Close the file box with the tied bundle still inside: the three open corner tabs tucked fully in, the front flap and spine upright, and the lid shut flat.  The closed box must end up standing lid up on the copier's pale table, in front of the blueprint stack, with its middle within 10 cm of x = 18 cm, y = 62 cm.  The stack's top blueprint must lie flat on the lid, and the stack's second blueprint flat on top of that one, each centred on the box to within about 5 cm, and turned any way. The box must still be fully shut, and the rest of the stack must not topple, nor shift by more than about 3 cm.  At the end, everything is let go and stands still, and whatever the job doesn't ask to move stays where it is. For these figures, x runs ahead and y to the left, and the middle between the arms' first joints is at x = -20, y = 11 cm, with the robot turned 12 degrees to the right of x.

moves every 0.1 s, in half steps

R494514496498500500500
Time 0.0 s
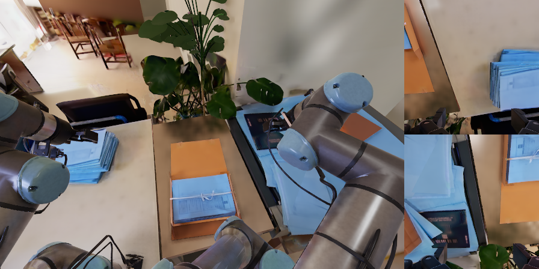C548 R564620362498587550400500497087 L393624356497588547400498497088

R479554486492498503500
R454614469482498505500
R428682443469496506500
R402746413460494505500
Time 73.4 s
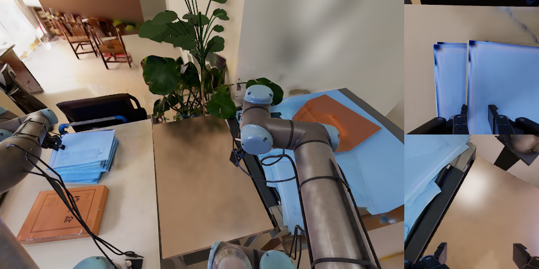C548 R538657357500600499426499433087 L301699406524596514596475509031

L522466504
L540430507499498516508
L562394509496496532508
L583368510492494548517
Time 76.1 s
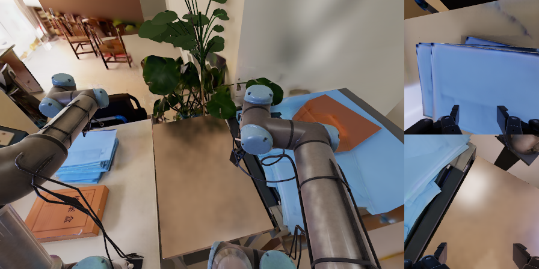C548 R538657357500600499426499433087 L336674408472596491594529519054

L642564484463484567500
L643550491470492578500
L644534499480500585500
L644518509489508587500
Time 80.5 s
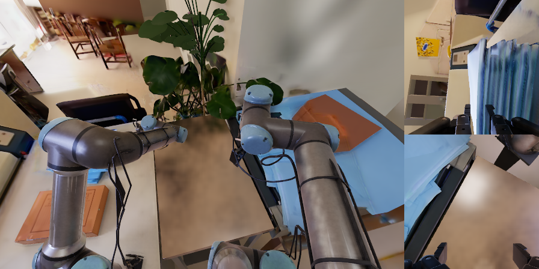C548 R538657357500600499426499433087 L367693411401514491513599510018

L496500498500500500477
L496500500500500500486
L498500498500500500486
L498498498500500500493
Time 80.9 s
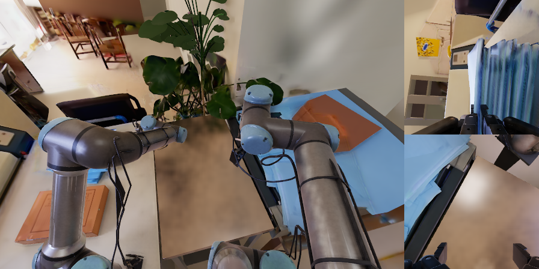C548 R538657357500600499426499433087 L366693410401513492513599510007

L500498498500500500493
L500498500500500500493
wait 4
L500486500
L500470500
L501430488
L502396476
L502370448
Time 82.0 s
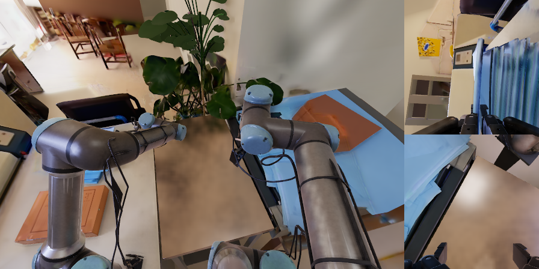C548 R538657357500600499426499433087 L366686409401513491513599510007

L504356422
L503390430
L504424446
L502458468
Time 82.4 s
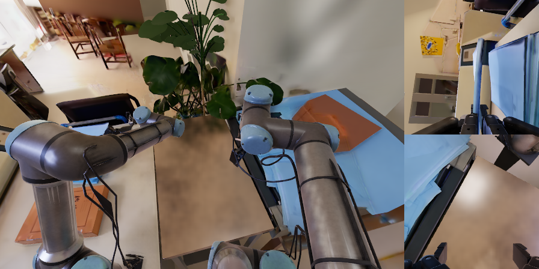C548 R538657357500600499426499433087 L367673402401513491513599510007

L501480482
L503492492
L502496496
hold
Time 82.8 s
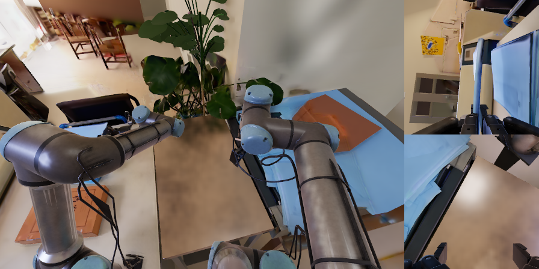C548 R538657357500600499426499433087 L367670400401513491513599510007

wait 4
L503508488
L514526451496498500493
L524548393494494500493
L533570330492490501493
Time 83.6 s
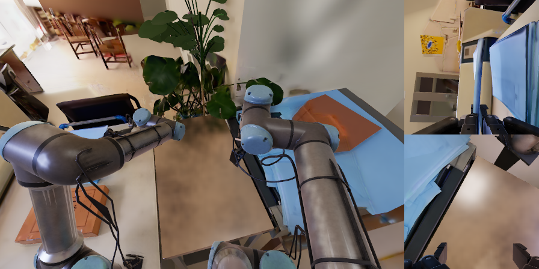C548 R538657357500600499426499433087 L368672397401513491512599509007

L531586270490486503493
L523570305492488503493
L512570278492488505493
L498566263494486506493
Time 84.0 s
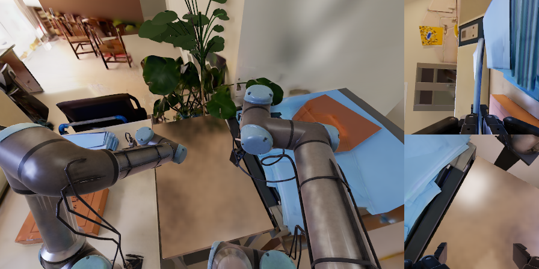C548 R538657357500600499426499433087 L372681372402512486511599506007

L485562248493486508493
L483546302496490506493
L475536322495490508493
L476524366496492506493
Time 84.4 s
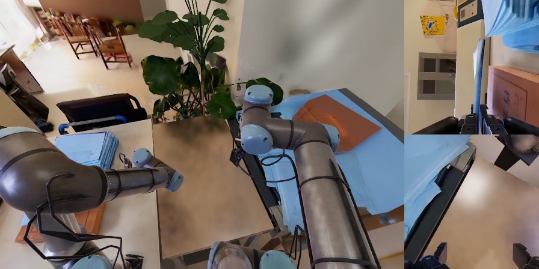C548 R538657357500600499426499433087 L370688343402508480508600504007

L481516408498494504493
L488508443
L494504469
L497502486
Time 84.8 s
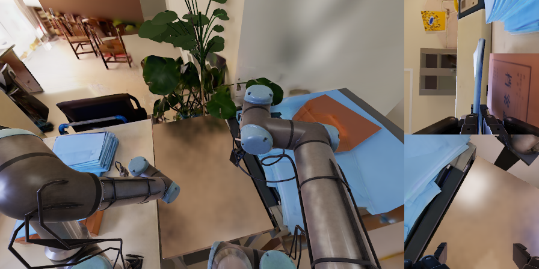C548 R538657357500600499426499433087 L368690335403507478506600503007

L498502494
hold
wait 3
L500512500
L500524500
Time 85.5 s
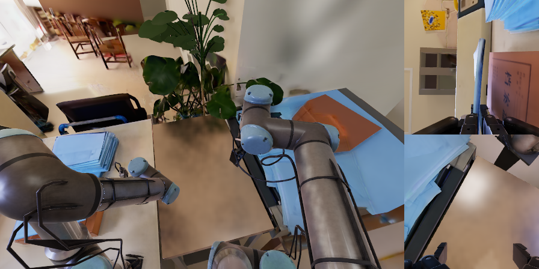C548 R538657357500600499426499433087 L368690334403507478507600503007

L500534500
L500542500
L500544500
L500546500
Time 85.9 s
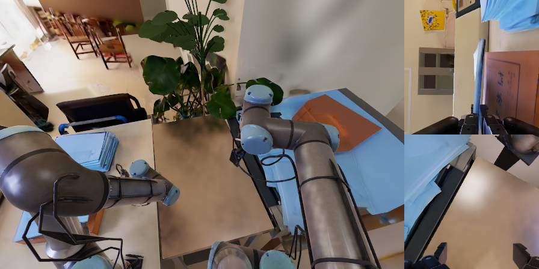C548 R538657357500600499426499433087 L368694334403507478507600503007

L500548500
L500548500
L500550500
L500548500
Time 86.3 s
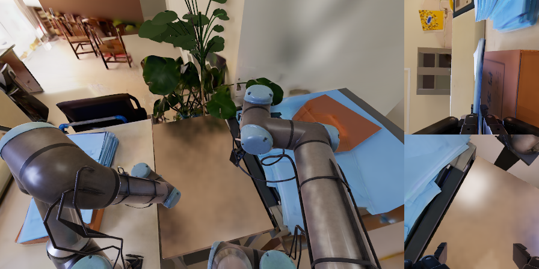C548 R538657357500600499426499433087 L368700334403507478507600503007

L498528500503500486514
L496508500506500470513
L494492498509500455528
L490482497512500445528
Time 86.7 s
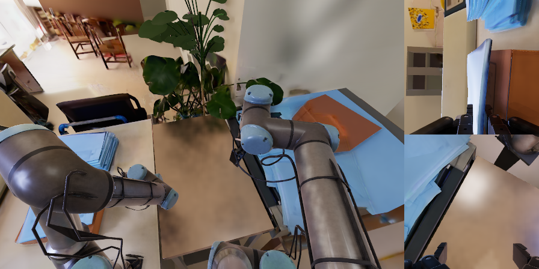C548 R538657357500600499426499433087 L368702334404517478516598505018

L488482497515500439531
L486484497515502437528
L486488497515502437526
L484492497515502437525
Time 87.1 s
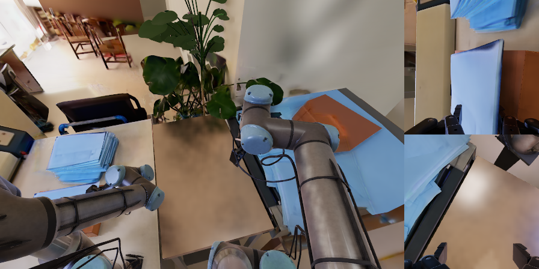C548 R538657357500600499426499433087 L366701334412543480541590511048

L486496497515500437523
L486500497515500435521
L500496500512500451517
L512492503509500467516
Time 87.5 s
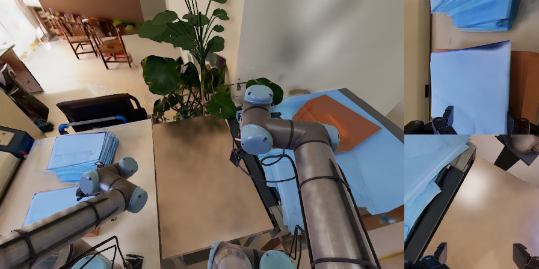C548 R538657357500600499426499433087 L365700333426565483563576516070

L524464506505502482506
L531440508503500490506
L506406531505504480484
L478380551510506467484
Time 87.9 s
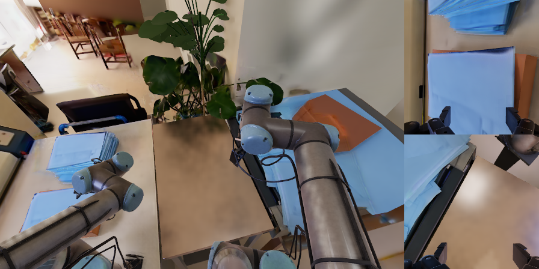C548 R538657357500600499426499433087 L368694335431570484568571517076

L449362568513508455468
L428350579516508445468
L439382564513508457469
L433378567515508455471
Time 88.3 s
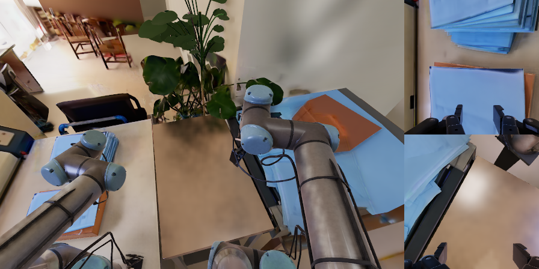C548 R538657357500600499426499433087 L362679343446583490582555518044

L429374571516508453485
L442400556513506463487
L457428541510506475500
L472456524505504484500
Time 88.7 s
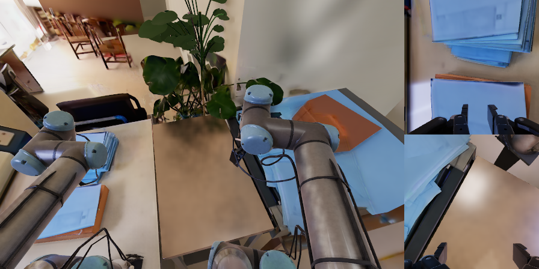C548 R538657357500600499426499433087 L355667349460591496590540518030

L485476513503502492500
L491488507
L496494504
L498496502
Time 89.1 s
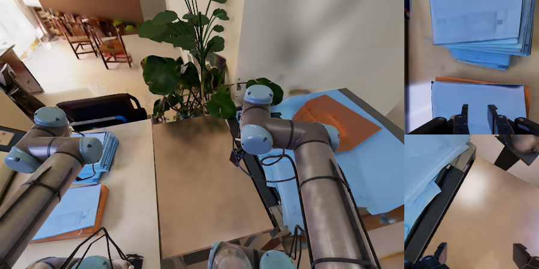C548 R538657357500600499426499433087 L354665351462592497591538518030

hold
hold
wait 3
L500502506
L496500522498500494500
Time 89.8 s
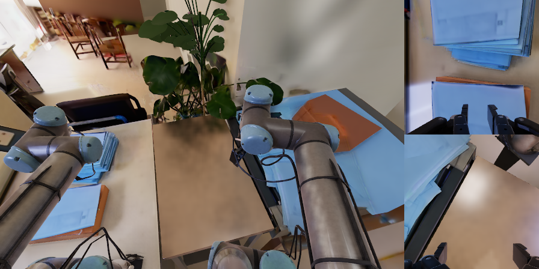C548 R538657357500600499426499433087 L354665351462592496591538518030

L486498549495502486500
L474494582494502475500
L453498617493502465500
L427508649493502457500
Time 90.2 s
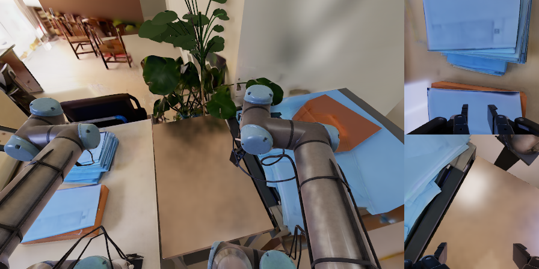C548 R538657357500600499426499433087 L351664359470595494594530516030

L395524673498504450500
L360544688502506444500
L323566693510506443500
L353558647509504455500
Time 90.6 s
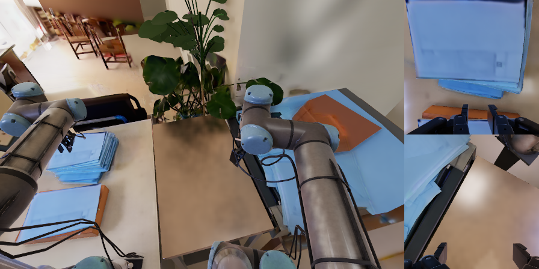C548 R538657357500600499426499433087 L340667378489599493598512515030

L329574638515504457500
L308590622521504459500
L285606612525506460500
L324588581522504468500
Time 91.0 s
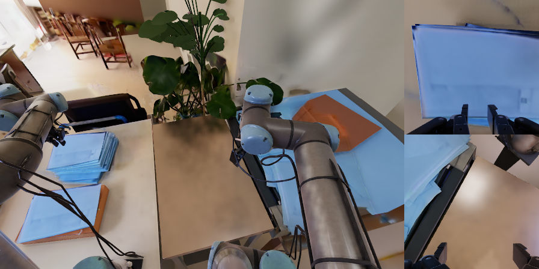C548 R538657357500600499426499433087 L316678397509600501599490513030

L321594565524504472500
L330592546524504476500
L343586534524502480500
L372572523519502483500
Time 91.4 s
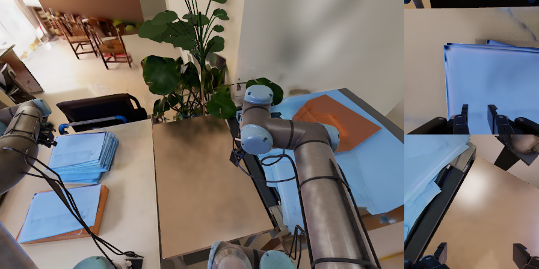C548 R538657357500600499426499433087 L298688403519598509597480510030

L411550513513502489500
L445530506509500493500
L472516502
L486508501
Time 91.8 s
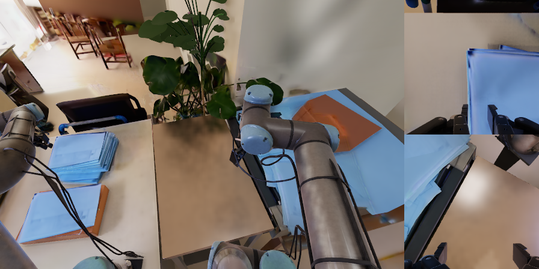C548 R538657357500600499426499433087 L287694405524596514596475509030

L492504499
L494502500
L496500500
hold
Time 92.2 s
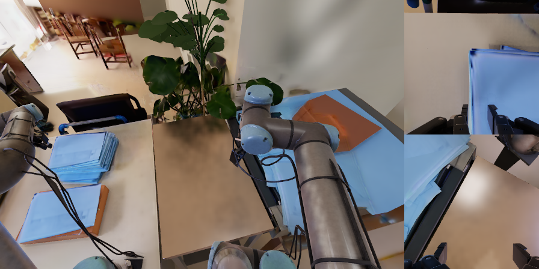C548 R538657357500600499426499433087 L287694405524596515596474509030

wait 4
L500502500
L500504500
L500506500
L500508500
L500510500
L500512498
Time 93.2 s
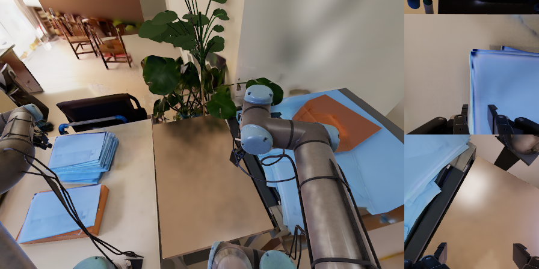C548 R538657357500600499426499433087 L286694405524596515596474509030

L500512498
L500512498
L498512498
L498512498
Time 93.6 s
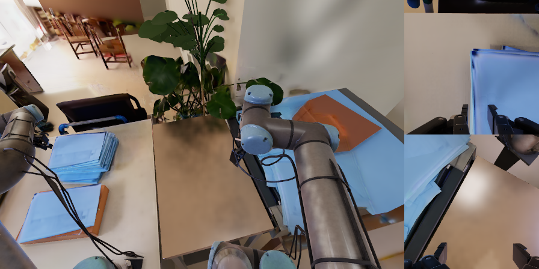C548 R538657357500600499426499433087 L286695405524596515596474509030

L498512498
L498512498
L498512498
L498512498
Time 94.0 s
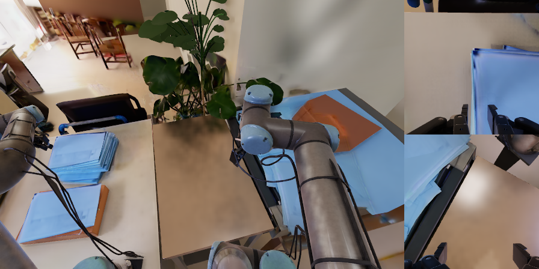C548 R538657357500600499426499433087 L286696405524596515596474508030

L498512498
L498512498
L498512498
L498512496
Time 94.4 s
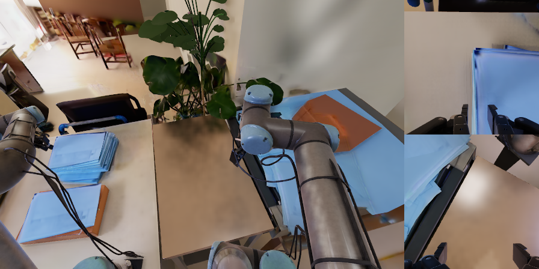C548 R538657357500600499426499433087 L286697405524596515596474508030

L498512496
L498512496
L498512498
L498512498
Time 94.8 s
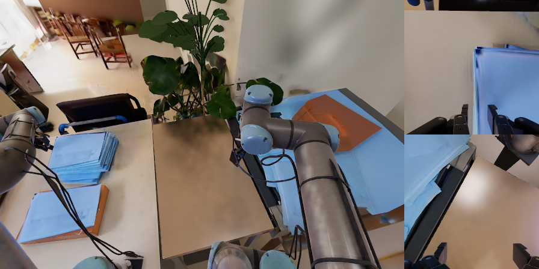C548 R538657357500600499426499433087 L286698405524596515596474508030

L498512498
L498512498
L498512498
L498512498
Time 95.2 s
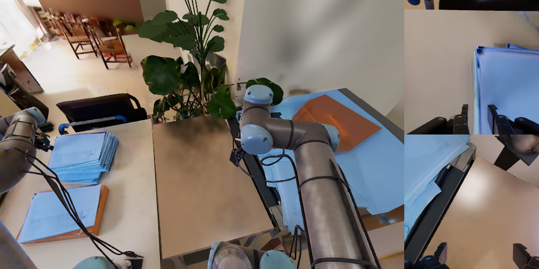C548 R538657357500600499426499433087 L285699405524596515596474508030

L500512498
L500512498
L500512496
L500510496
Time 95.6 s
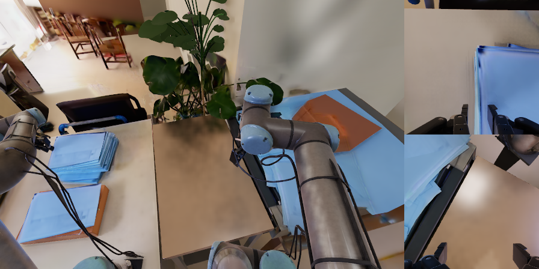C548 R538657357500600499426499433087 L285700405524596515596474508030

L500510496
L500510498
L500512498
L500510498
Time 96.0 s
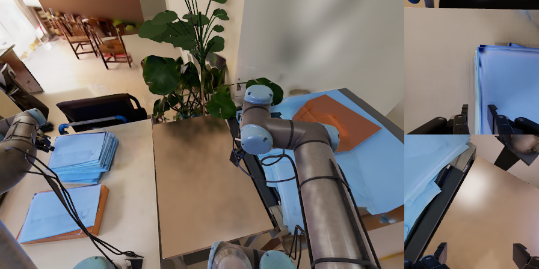C548 R538657357500600499426499433087 L285701405524596515596474508030

L500510498
L500510498
L500510498
L500510498
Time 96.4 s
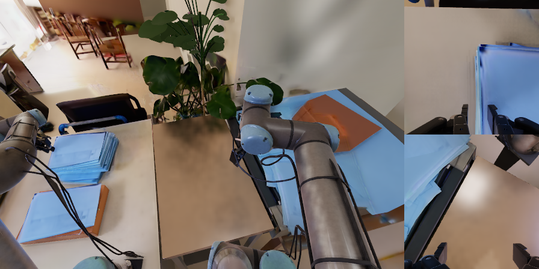C548 R538657357500600499426499433087 L285701405524596515596474508030

L500510498
L500510498
L500512498
L500510498
